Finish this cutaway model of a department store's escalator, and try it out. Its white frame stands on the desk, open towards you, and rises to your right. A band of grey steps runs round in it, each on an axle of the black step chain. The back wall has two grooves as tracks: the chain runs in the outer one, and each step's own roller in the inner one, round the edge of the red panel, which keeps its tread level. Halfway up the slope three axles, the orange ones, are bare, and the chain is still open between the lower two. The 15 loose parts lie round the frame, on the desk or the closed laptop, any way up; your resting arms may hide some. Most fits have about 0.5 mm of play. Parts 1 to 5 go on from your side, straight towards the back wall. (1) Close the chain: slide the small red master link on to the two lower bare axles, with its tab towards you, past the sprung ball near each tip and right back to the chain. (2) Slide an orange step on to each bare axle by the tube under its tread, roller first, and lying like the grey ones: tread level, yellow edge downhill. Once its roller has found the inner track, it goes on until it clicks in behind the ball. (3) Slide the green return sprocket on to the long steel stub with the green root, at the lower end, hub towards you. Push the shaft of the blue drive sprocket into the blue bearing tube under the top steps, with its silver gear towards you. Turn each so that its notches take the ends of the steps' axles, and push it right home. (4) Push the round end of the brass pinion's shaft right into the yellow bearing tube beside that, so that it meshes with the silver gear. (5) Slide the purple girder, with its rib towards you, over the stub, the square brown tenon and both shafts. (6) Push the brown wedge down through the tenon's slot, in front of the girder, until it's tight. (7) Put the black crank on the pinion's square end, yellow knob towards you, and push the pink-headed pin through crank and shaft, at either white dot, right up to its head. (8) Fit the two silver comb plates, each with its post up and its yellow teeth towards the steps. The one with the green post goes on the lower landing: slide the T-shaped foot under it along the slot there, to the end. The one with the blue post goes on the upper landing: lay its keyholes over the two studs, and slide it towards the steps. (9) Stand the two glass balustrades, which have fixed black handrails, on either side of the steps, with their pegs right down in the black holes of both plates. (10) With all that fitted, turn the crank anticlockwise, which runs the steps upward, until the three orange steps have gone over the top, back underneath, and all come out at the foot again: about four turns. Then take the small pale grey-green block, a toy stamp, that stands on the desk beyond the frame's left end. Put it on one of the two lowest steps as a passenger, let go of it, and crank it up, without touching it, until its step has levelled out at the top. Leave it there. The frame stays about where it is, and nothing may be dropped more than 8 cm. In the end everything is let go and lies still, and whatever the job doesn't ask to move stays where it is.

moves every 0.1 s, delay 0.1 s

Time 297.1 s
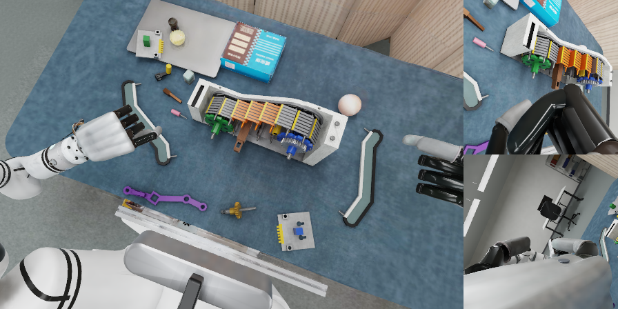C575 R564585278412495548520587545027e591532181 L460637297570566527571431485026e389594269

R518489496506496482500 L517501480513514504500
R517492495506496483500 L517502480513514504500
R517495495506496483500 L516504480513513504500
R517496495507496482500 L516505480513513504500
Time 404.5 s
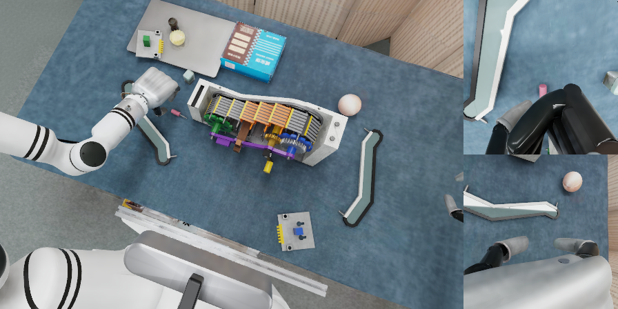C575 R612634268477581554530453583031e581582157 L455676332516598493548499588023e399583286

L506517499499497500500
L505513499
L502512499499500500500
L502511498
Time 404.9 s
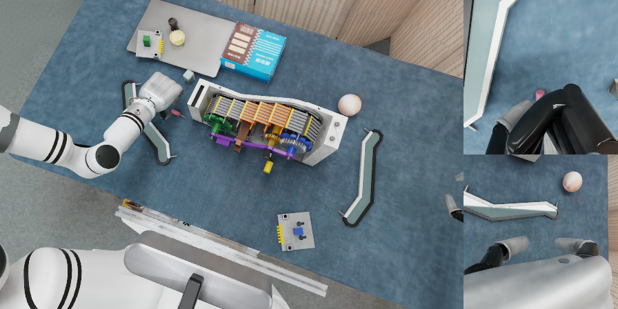C575 R612634268477581554530453583031e581582157 L457682332516598492546500589023e402588286

L502509498
L502508498
L502508498
L501506498
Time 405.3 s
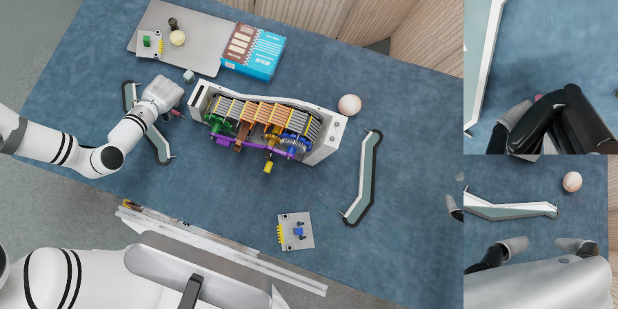C575 R612634268477581554530453583031e581582157 L457685332515598492546500589023e404590286

L501504498
L500503499500500500489
L500504498500500500489
L500504498500500500495
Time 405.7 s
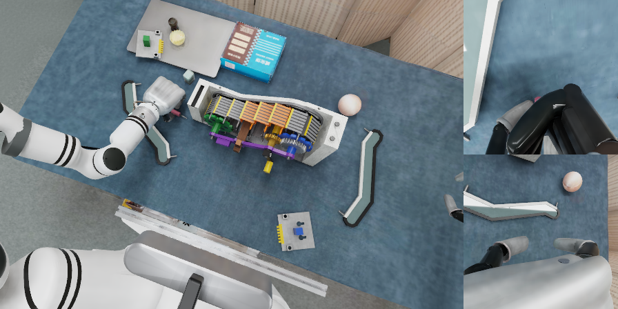C575 R612634268477581554530453583031e581582157 L458686332515598492547500589014e404591286

L500503499
L500502499500500499489
L500501499500500499489
L500501499500500500493
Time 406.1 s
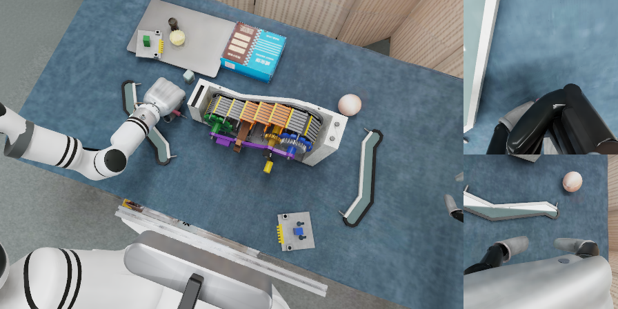C575 R612634268477581554530453583031e581582157 L458687332516598492546499589011e404592285

L500501499499501500493
L500501499499501500493
hold
hold
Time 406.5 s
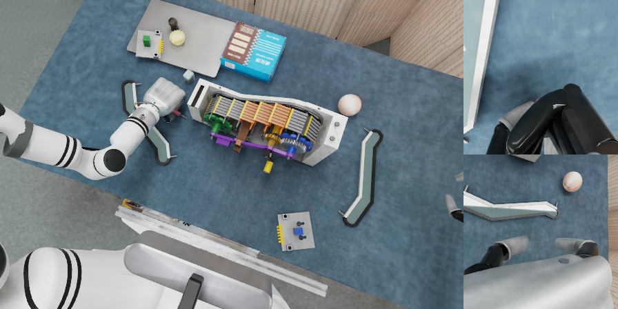C575 R612634268477581554530453583031e581582157 L458687332516598492547499588011e404591285

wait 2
L500491499
L500481499
L499484502
L499493504
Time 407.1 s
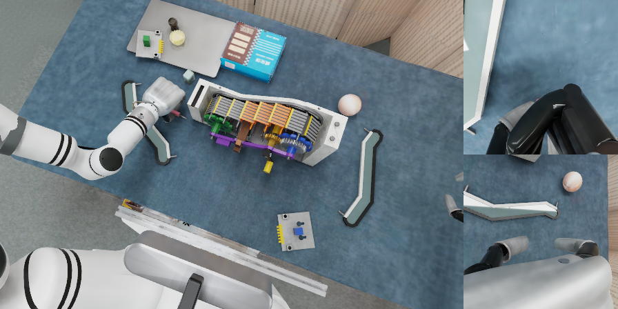C575 R612634268477581554530453583031e581582157 L458683331516598491547500588011e403589286

L500498502
L500498502
L500498502
L500498502
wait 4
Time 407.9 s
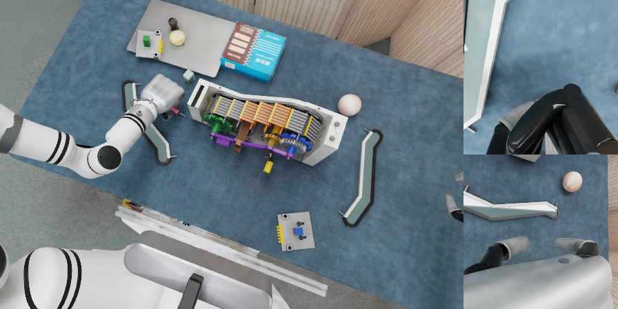C575 R612634268477581554530453583031e581582157 L457682332516598491547500588011e402586287

L500482499502504501493
L499465498504508502493
L497459499507512503493
L495461498508515504493
L495463496508517505493
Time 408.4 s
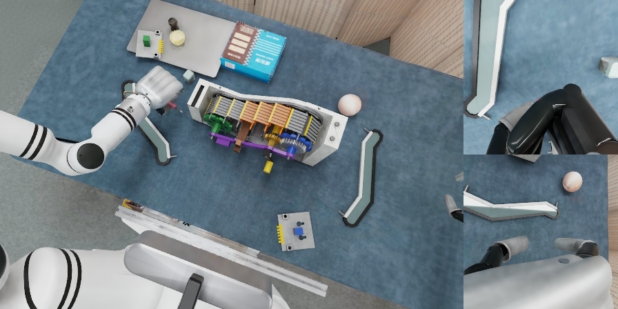C575 R612634268477581554530453583031e581582157 L458667330511599497561495579011e397576287

L495464496508517505493e481466491
L497467495508517504493e482470488
L498470495508516504493
L501475494508516505493
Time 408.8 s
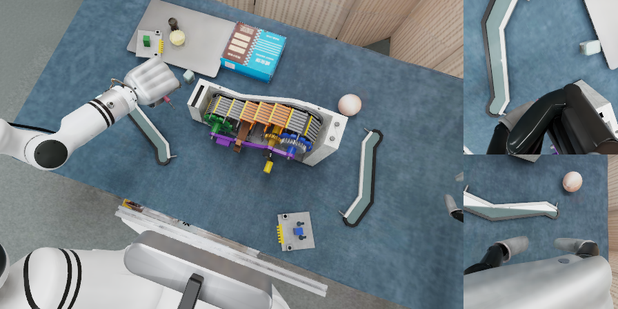C575 R612634268477581554530453583031e581582157 L458653329506600507579491561011e392562284

L503479492508517505493
L506483491508517504493
L507486491509517504493
L508489491508517505493
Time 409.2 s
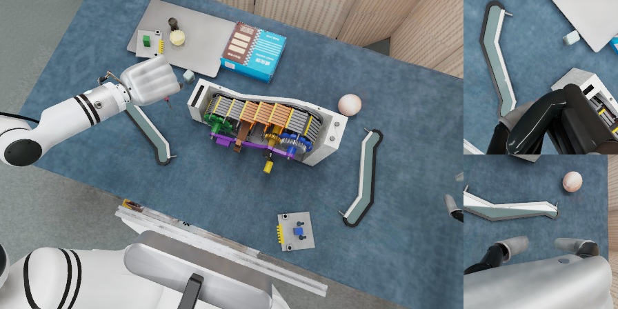C575 R612634268477581554530453583031e581582157 L461645325503598517592491539011e391554282

L509490491508517505493
L511491491509517504493
L512493490508517504493
L513495490508517504493
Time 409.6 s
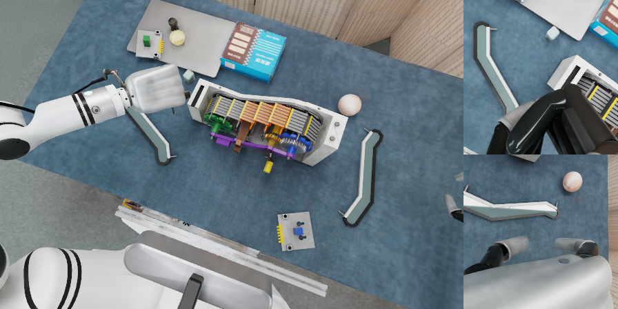C575 R612634268477581554530453583031e581582157 L466641321502596527599493515011e392550282

L514496490509517505493
L515498489508517505493
L515498489508517504493
L515500489508516504493
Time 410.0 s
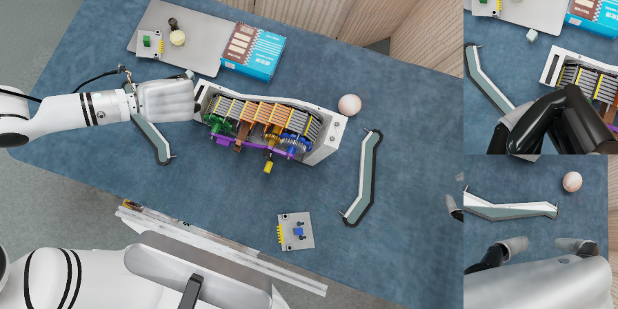C575 R612634268477581554530453583031e581582157 L473639317504592538599500490011e396548285

L517501488508516504493
L518502487508517504493
L518502487508518504493
L519502487508517504493
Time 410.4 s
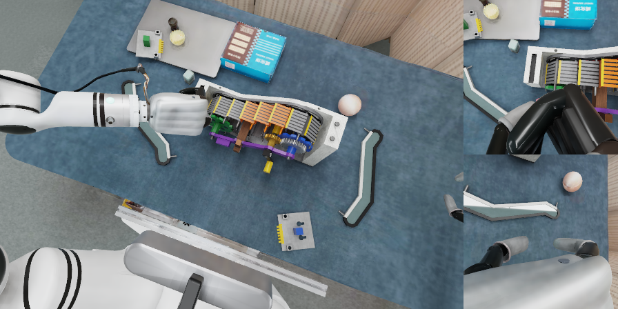C575 R612634268477581554530453583031e581582157 L480639312509588547594508467011e401547288

L520502487508517504493
L520502486508517504493
L521502486508517504493
L522503486508517505493
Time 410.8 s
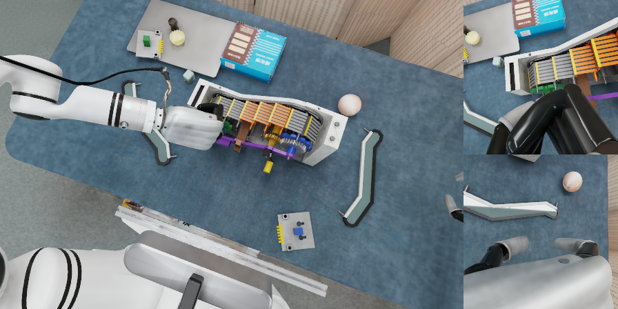C575 R612634268477581554530453583031e581582157 L489639307516583553582518446011e409545292

L523503486508517505493
L524503485508518504493
L525504484508518504493
L526505484509517504493
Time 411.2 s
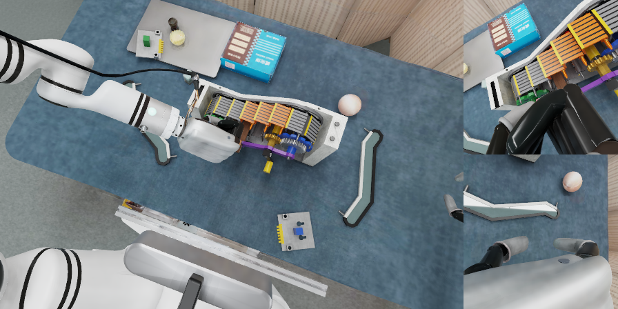C575 R612634268477581554530453583031e581582157 L499640301525578557565530431011e419543295

L528505483508517504493
L530505483508517504493
L531505483508517504493
L520504489505511503493
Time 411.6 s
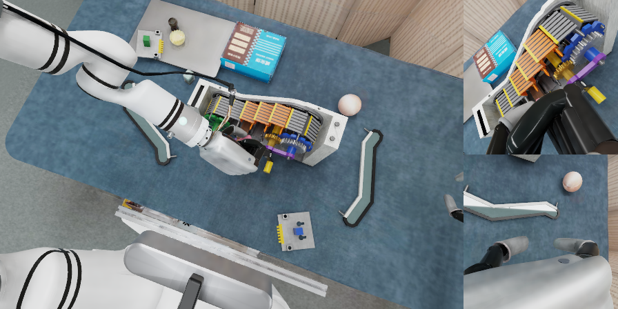C575 R612634268477581554530453583031e581582157 L512642294534573559546542421011e433542297

L520504489505510502493
L526507486506512503493
L524505486505511502493
L521505488505510502493
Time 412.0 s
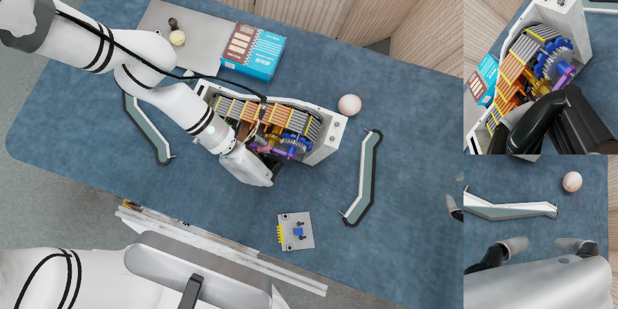C575 R612634268477581554530453583031e581582157 L521643290541570558532549419011e445541296

L521505489505510503493
L521504488504510503493e533499488
L513503492503507502493
L510504494502505501493
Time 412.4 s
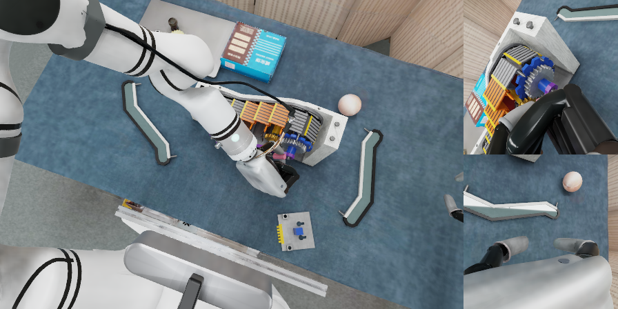C575 R612634268477581554530453583031e581582157 L529644286546568557520554419011e456541293

L510504495502505501493
L509503495502505501493
L507503496502504501493
L506503497502504501493
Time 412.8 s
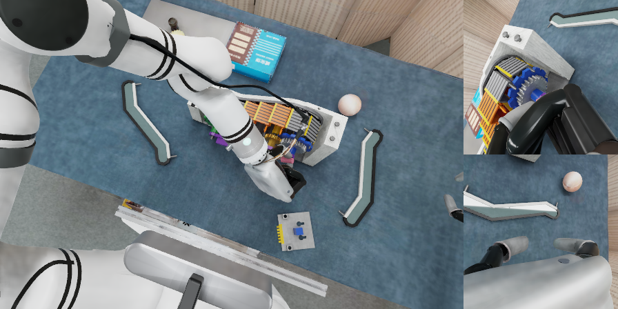C575 R612634268477581554530453583031e581582157 L533645285548567556515557419011e461542291

L504502498
L501503501
L498505504
L498506506500501501493
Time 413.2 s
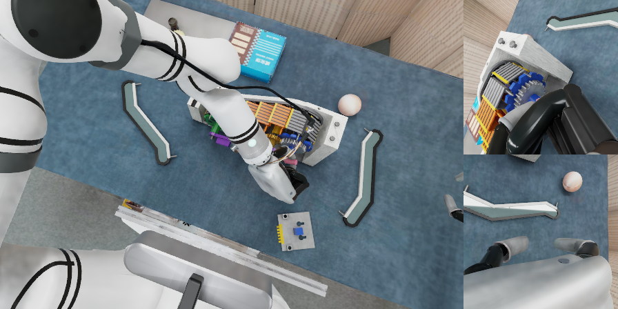C575 R612634268477581554530453583031e581582157 L534646285549567556513558419011e462542290

L498505504
L499503502
L499502500
hold
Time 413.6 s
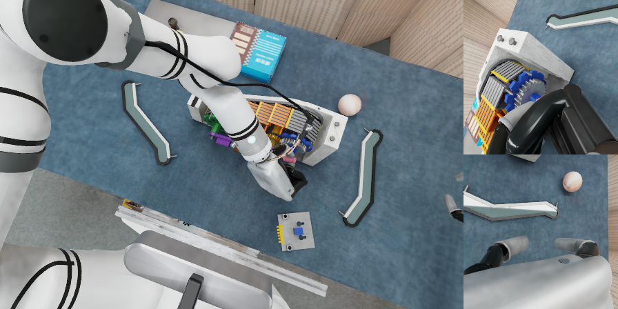C575 R612634268477581554530453583031e581582157 L534647286550567555512558419011e463543291

L499502500
L499502500
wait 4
L499501501501500503493
L499502501502500505493
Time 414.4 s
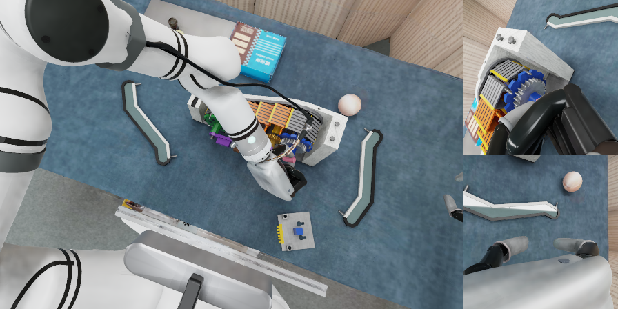C575 R612634268477581554530453583031e581582157 L533648286548568556511558419011e464543290

L501501500503501506493
L500502499503500506493
L500502500503501506493
L500503500503501506493
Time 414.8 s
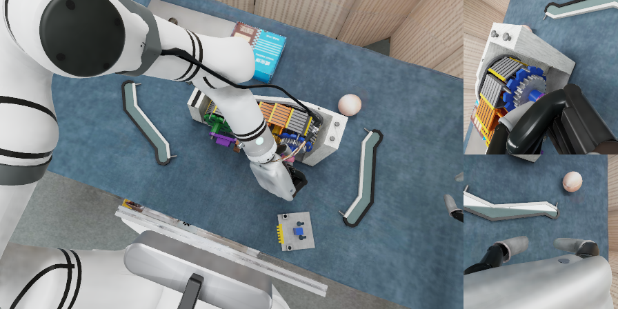C575 R612634268477581554530453583031e581582157 L533649287541570558506561421011e468541287

L499502500502501503493
L498501500
L497502501
L497501501
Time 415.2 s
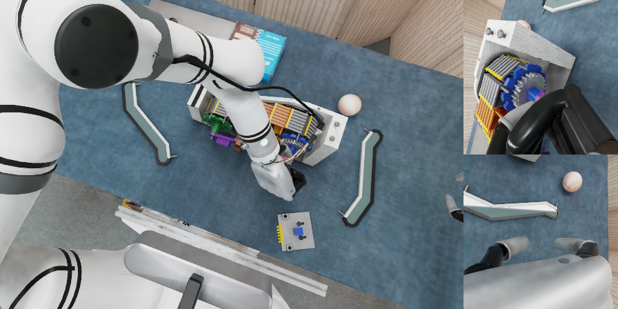C575 R612634268477581554530453583031e581582157 L532649287539571559504563422011e470541285

L497501500
L497501501
L498501502
L498501502
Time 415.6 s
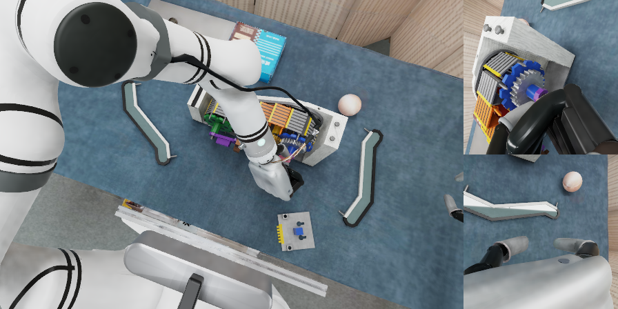C575 R612634268477581554530453583031e581582157 L531650287539571559503562422011e470541285

hold
hold
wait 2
L499500501
L497500502
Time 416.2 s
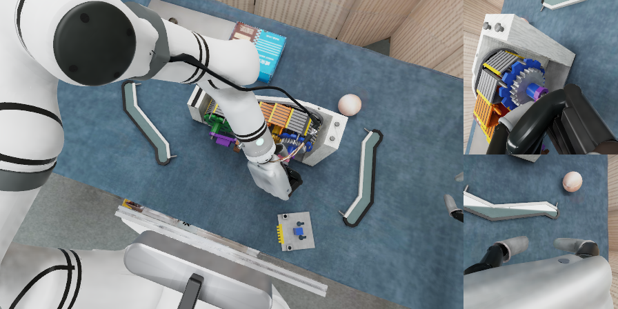C575 R612634268477581554530453583031e581582157 L531650287540571559503563422011e469541286

L495502503
L494503503
L495503503
L495503503
